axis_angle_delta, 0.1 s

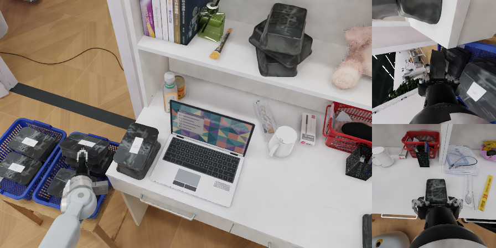R 448 -603 64, 54 -2 -84, -3 -100 0, 102. L 527 499 -28, 77 49 -41, -47 1 -88, 49. Camera 87 -55 1003, 55 16 -82, 27 -96 0

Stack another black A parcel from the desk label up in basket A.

right position: 1.6 -0.2 -0.9; rotation: 0.00 -1.00 -0.01 0.5; gripper: 10.2
left position: 0.1 0.0 -0.5; rotation: 0.82 0.55 0.16 0.6; gripper: 7.2
